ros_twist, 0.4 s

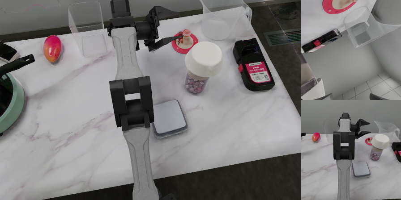R 447 -355 207, -16 -95 -27, 83 -28 48, 71. Camera -7 -1 804, 39 -22 -89, -49 -87 0

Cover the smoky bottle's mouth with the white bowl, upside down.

twist: {linear: {x: 0.002, y: 0.000, z: 0.001}, angular: {x: -0.01, y: 0.00, z: 0.00}}
gripper: {position: 0.074}
